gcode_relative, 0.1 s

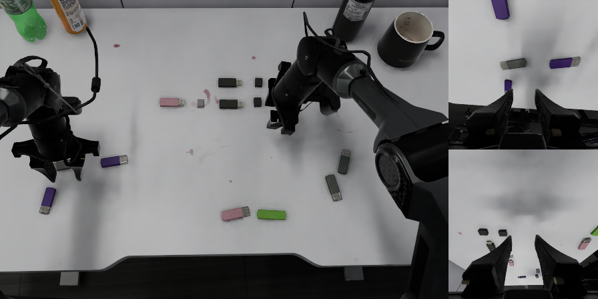R 394 -116 54, -1 25 -97, -100 1 1, 42. L 266 279 57, -32 3 -95, 4 -100 -5, 41. Camera 0 -1 852, 37 -2 -93, 0 -100 2

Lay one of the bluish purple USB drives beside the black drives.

T1 G91 G1 X0.1 Y-0.1 Z-0.3 A0.0 B0.0 C0.0 S42.4
T2 G91 G1 X-4.0 Y6.9 Z-0.5 A-0.4 B0.5 C-1.4 S42.1
